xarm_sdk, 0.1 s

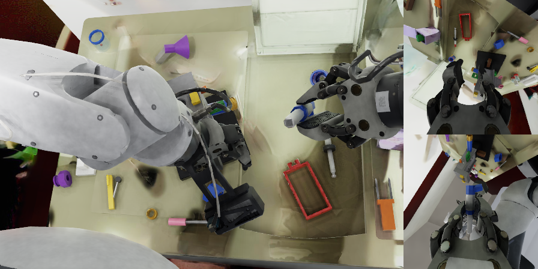R 319 -193 324, 15 77 -62, -82 -25 -52, 19. L 283 -80 224, 12 -28 -95, -43 85 -30, 31. Camera 105 -205 847, 31 25 -92, 11 -97 -23
right.set_servo_cartesian([318.9, -192.9, 324.1, -140.0, 36.6, -46.7])
right.set_gripper_position(136)
left.set_servo_cartesian([283.3, -80.1, 224.2, -162.4, -0.8, -153.7])
left.set_gripper_position(217)

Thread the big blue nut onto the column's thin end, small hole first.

right.set_servo_cartesian([320.7, -186.6, 280.8, -138.1, 39.1, -48.5])
right.set_gripper_position(0)
left.set_servo_cartesian([283.1, -80.2, 224.3, -162.4, -0.8, -153.6])
left.set_gripper_position(214)
